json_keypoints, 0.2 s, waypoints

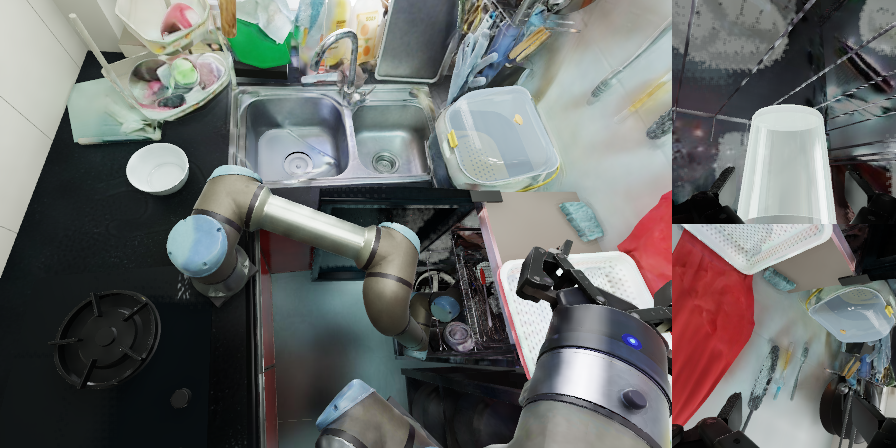R 290 -182 1081, 94 -4 -33, -7 94 -32, 87. L 663 -299 292, 89 -21 -41, 23 97 0, 88. Camera -2 2 1373, 35 19 -92, 68 -73 10
{"right": {"points": [176.6, -176.9, 1120.6, 293.4, -232.8, 1097.8, 285.8, -131.4, 1063.2]}, "left": {"points": [556.4, -274.2, 340.7, 675.4, -246.8, 291.9, 650.8, -351.5, 291.6]}}

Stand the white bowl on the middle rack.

{"right": {"points": [176.8, -176.9, 1120.5, 293.6, -232.8, 1097.8, 285.9, -131.2, 1063.1]}, "left": {"points": [541.8, -271.1, 346.0, 660.8, -243.6, 297.3, 636.1, -348.4, 296.9]}}
